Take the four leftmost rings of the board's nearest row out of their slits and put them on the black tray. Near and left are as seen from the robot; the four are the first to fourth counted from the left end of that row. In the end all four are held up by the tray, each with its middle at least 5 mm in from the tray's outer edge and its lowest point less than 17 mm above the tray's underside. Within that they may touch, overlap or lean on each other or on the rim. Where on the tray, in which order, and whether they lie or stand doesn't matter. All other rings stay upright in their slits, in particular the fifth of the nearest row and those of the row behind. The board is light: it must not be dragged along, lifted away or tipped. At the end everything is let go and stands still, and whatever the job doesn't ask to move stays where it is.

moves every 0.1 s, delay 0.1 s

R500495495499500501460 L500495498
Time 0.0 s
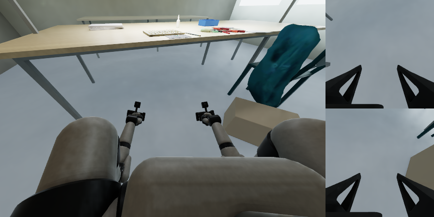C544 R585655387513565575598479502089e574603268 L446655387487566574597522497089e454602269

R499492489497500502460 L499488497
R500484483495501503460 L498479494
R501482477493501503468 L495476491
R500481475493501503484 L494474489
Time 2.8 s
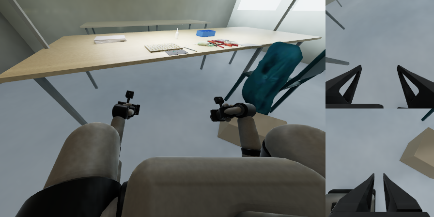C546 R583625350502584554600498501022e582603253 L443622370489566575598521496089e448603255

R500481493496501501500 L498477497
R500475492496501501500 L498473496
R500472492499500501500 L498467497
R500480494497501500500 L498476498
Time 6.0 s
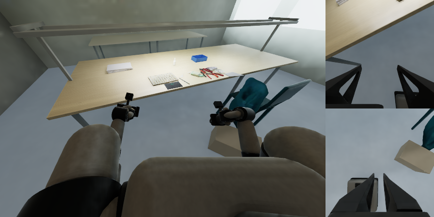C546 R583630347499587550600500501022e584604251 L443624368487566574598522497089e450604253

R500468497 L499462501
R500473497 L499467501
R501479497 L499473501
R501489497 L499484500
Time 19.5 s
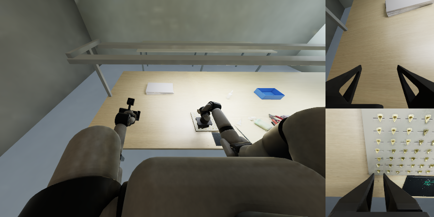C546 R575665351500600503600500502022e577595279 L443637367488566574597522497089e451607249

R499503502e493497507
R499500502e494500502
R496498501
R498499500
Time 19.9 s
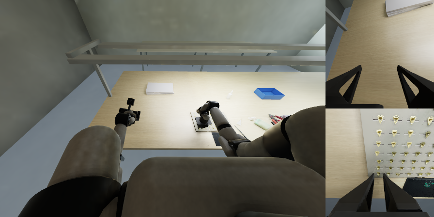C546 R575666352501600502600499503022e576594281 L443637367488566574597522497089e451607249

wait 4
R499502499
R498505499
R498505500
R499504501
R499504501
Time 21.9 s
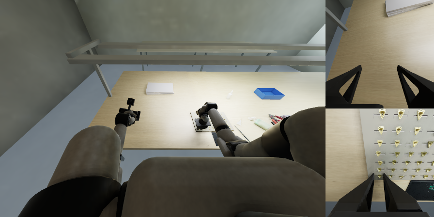C546 R574669352501600502600499503022e574595280 L443637367488566574597522497089e451607249

R499501498
R500501498
R500501498
hold
R500501498499500500492
R500500498499500500492
R500500499499500500495
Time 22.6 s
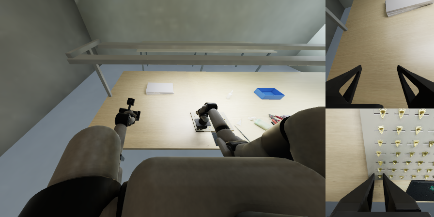C546 R574669352500600502600500502017e574596280 L443637367488566574597522497089e451607249

hold
hold
hold
R501500499500500499493
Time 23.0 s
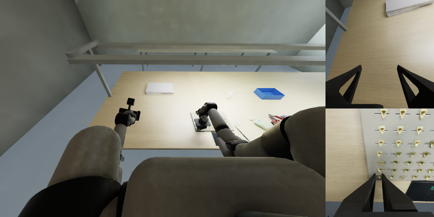C546 R574669352500600502600500502015e574595280 L443637367488566574597522497089e451607249

R501500499500500499493
R502500499
R503500498
R503500498
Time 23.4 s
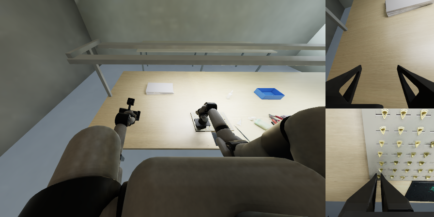C546 R573669352500600502600500502008e574596280 L443637367488566574597522497089e451607249

R503500499
R503496501
R504493502
R504488502501500499500
R503484503502500499500
R503481503505500500500
R507478505507500499500
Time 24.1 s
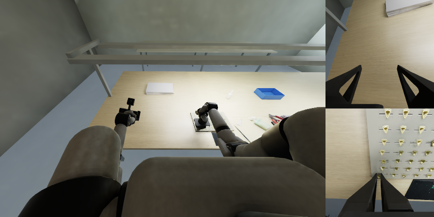C546 R572666351498600504600502503008e575596279 L443637367488566574597522497089e451607249

R508484505505500498500
R507492504502500498500
R505494504
R505493504
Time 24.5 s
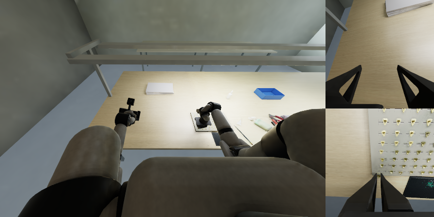C546 R573664351499600507600501503008e577598276 L443637367488566574597522497089e451607249

R504493505
R505493505
R504494504
R503496503
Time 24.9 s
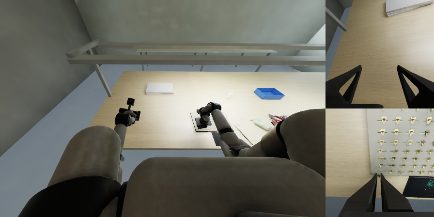C546 R573664351499600507600501503008e577598276 L443637367488566574597522497089e451607249

R501496502
R501497502
R500498501
hold
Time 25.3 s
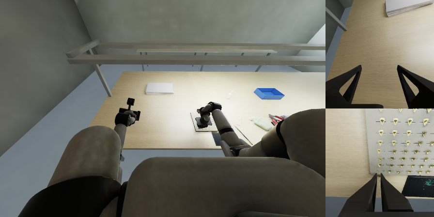C546 R574663351500600507600500503008e578597276 L443637367488566574597522497089e451607249

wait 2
R510498495
R519498491
R532499486
R534502481
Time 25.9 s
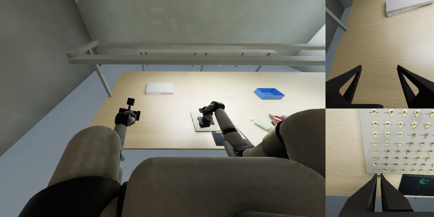C546 R580661350500600509600499503008e582596274 L443637367488566574597522497089e451607249

R529503483500500500500
R528502484
R529501484e519497482
R529501486e516497485
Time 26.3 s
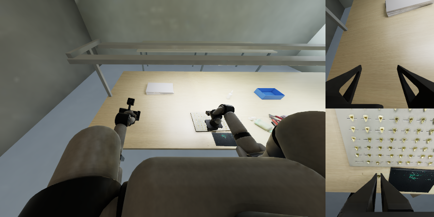C546 R591662344499600509600501503008e591595268 L443637367488566574597522497089e451607249

R531501485
R531501483
R529502485
R527502486
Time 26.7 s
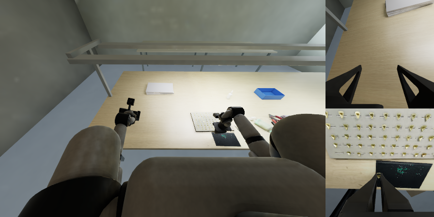C546 R604662338501600508600499503008e599592262 L443637367488566574597522496089e451607249

R522502488501500500500
R523503488
R516503490e516486492
R510506493e514486496
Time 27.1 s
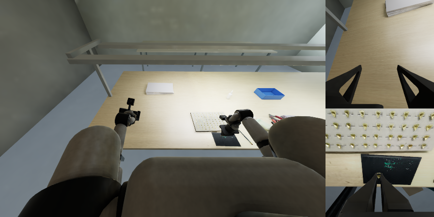C546 R611662335501600510600499503008e604589259 L443637367488566574597522497089e451607249

R512509493
R509508495
R506505498
R505506498
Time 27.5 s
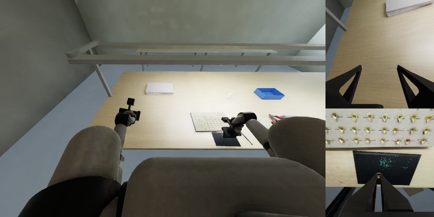C546 R615665332501600509600499502008e607586257 L443637367488566574597522497089e451607249

R504505498
R503505499
R502507500e504493502
R500507499e504493502
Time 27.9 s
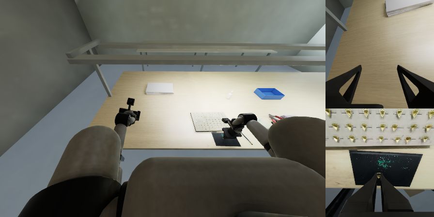C546 R616667332500600509600500502008e608585258 L443637367488566574597522497089e451607249

R502502499
hold
hold
hold
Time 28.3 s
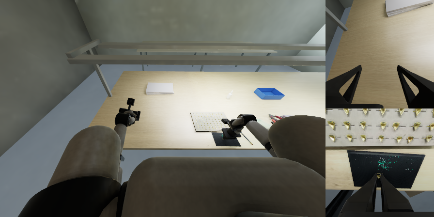C546 R616669332500600509600499503008e608584258 L443637367488566574597522497089e451607249

hold
hold
hold
R500500499500500501514
R500499500500500501514
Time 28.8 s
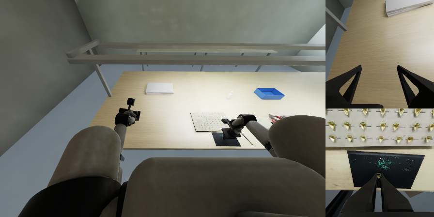C546 R616669332501600510600499503013e609584258 L443637367488566574597522497089e451607249

R500498500500500500510
R498497500
R498492500
R499488501
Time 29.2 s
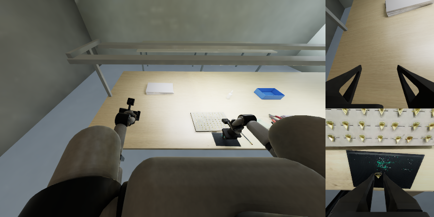C546 R615668332500600510600500503022e608584258 L443637367488566574597522497089e451607249

R492486506
R482488511
R468492518499500501500e485508516
R464494522e481509520
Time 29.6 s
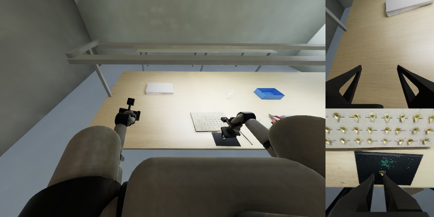C546 R612665334501600508600499502022e607586259 L443637367488566574597522497089e451607249

R469496521
R469498518499500500500
R468499518
R468497519
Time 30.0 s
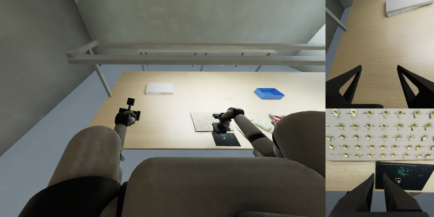C546 R597665342500600507600500502022e598589268 L443637367488566574597522497089e451607249

R472496519499499500500
R477498515
R480497514e473508514
R483497512e475509510
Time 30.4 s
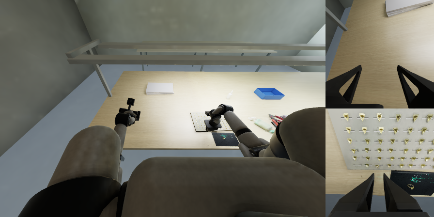C546 R588664347501600505600499503022e590592274 L443637367488566574597522497089e451607249

R485496509
R489498505
R495500504499501498500
R495500504
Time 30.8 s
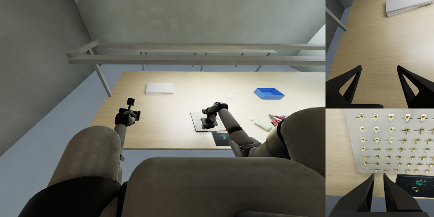C546 R583665350499600505600501502022e584594276 L443637367488566574597522497089e451607249

R493498506
R496497505
R499501503498500499500
R501504501496500499500e491495510
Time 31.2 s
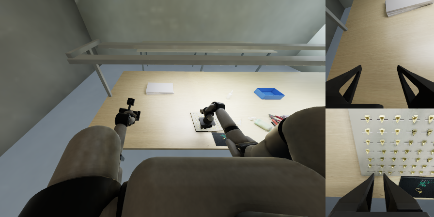C546 R580665351499600504600501502022e582594278 L443637367488566574597522497089e451607249

R502502502497500499500e492496509
R497499502
R500497502
R501498501
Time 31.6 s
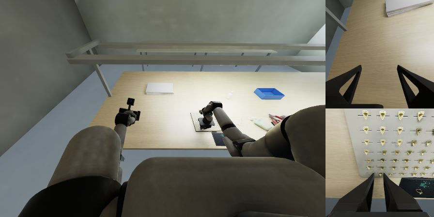C546 R580666351500600501600500503022e580592281 L443637367488566574597522497089e451607249

R501498500
R501498501
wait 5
R501502501
R502505502
R501506502
R500505502
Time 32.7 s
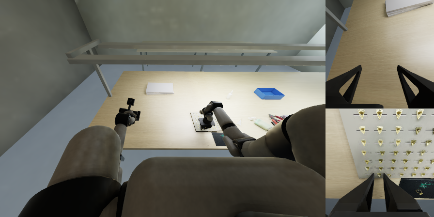C546 R581668352500600500600500501022e580592281 L443637367488566574597522497089e451607249

R499505500
R498506497
R498505498
R499503499
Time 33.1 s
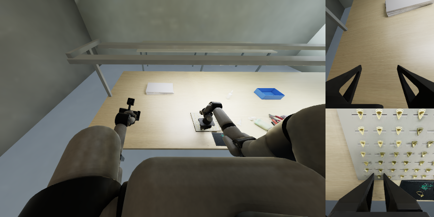C546 R581669352500600501600500501022e580592282 L443637367488566574597522497089e451607249

R499503499
R499503499
R499502499500499500492
R499502499500499500492
R499501499500499500495
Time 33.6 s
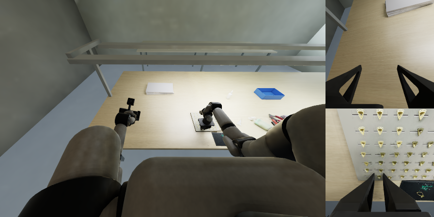C546 R581669352500600501600500502014e580592282 L443637367488566574597522497089e451607249

R499502498
R499502498
R499501498
R499501498500500500493
R499501498500500500493
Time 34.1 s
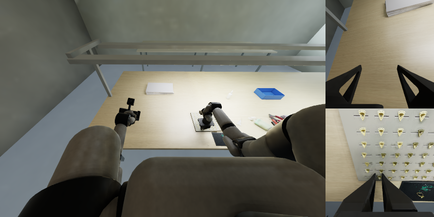C546 R581669352500600502600499503013e580592282 L443637367488566574597522497089e451607249

R500501498
R501501498
R500501498
R500501498
R502497500
R503493502
R502488503501500500500
R502483503
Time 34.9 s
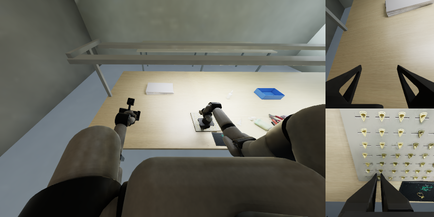C546 R580668352500600502600499503008e580592280 L443637367488566574597522497089e451607249

R501481503505500500500
R503480505507500500500
R503487503505500500500
R503493501e498503497
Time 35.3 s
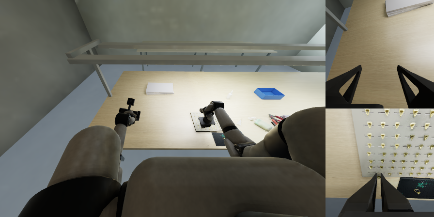C546 R580664353500600508600500504008e581595277 L443637367488566574597522497089e451607249

R503494502
R501493505
R499492506
R500492506
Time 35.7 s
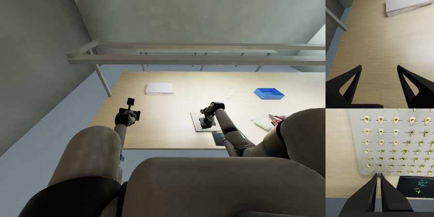C546 R581664351500600507600500503008e581596276 L443637367488566574597522497089e451607249

R501494504
R501496503
R501496502
R500498501
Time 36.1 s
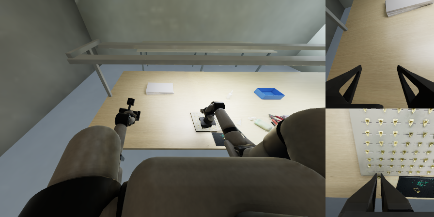C546 R581664352500600508600500503008e581596276 L443637367488566574597522497089e451607249

R500499500
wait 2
R510499496
R521499492
R532499488
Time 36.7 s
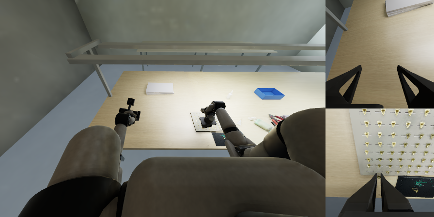C546 R584662352500600508600499504008e583595275 L443637367488566574597522497089e451607249

R537499486
R532501487
R532501487
R532500487501500500500
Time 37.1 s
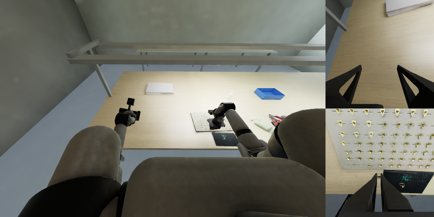C546 R595662347501600508600499503008e592593271 L443637367488566574597522497089e451607249

R530500488
R529501488
R525502490
R525502490e521484491
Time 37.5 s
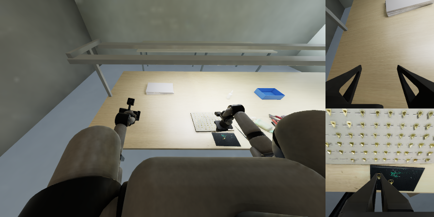C546 R608662343501600509600499503008e600589267 L443637367488566574597522497089e451607249

R518502492501500501500e517485493
R516505492
R512507495
R507509495
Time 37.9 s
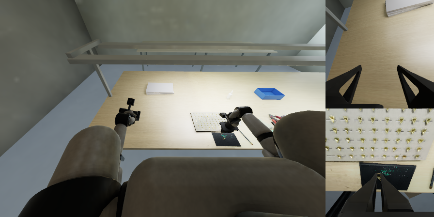C546 R614663341500599511600499503008e604585265 L443637367488566574597522497089e451607249

R505508496
R507506497
R507504497e506491501
R505505498e505491502
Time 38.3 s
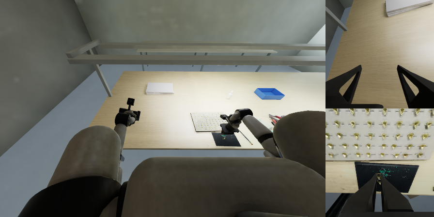C546 R615667339499600510600501503008e605584265 L443637367488566574597522497089e451607249

R504505499
R503503502
R501501501
R500501500
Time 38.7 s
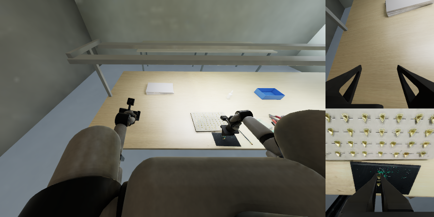C546 R616668339499600509600500502008e606583265 L443637367488566574597522497089e451607249

hold
hold
R500501500500500499515
R500501500500500499515
R500499500500500500509
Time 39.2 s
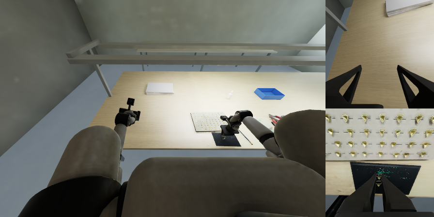C546 R616669339499600510600500503017e606583265 L443637367488566574597522497089e451607249

R501497500
R501492500
R501488499
R490486505
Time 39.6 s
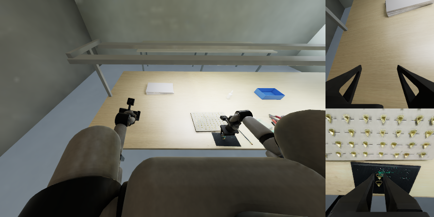C546 R616667339500599510600500503022e606583265 L443637367488566574597522497089e451607249

R479487509499500499500e495499509
R466493514498500501500e487503516
R462495517
R467496517499500501500
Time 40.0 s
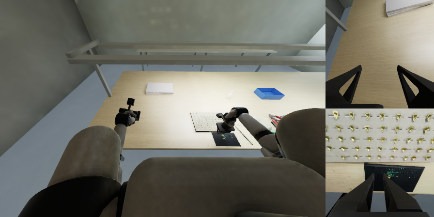C546 R605664343500600508600500503022e602584269 L443637367488566574597522497089e451607249

R469498515498500500500
R474498514
R474497513
R480498508498500500500
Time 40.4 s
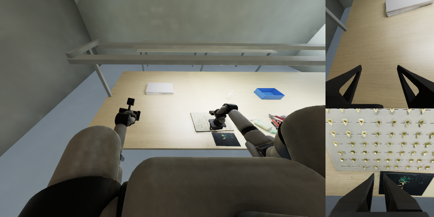C546 R594664349500600507600500503022e595587275 L443637367488566574597522497089e451607249

R489498504
R492498505
R492498505
R492499504
